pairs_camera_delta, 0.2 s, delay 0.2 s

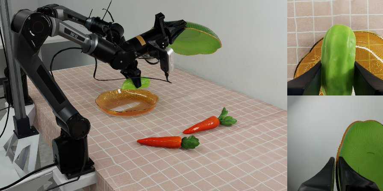R 112 -207 1027, 85 -46 27, 10 63 77, 5. L -35 -50 1406, 31 83 47, 49 28 -82, 41. Camera 543, 0 -93 -36

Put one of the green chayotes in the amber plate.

R: position x=+0 y=+0 z=+0 rotation rx=+0.0 ry=+0.0 rz=+0.1 grip=-5 | L: position x=-13 y=+30 z=-79 rotation rx=+1.1 ry=+5.4 rz=+2.5 grip=-41
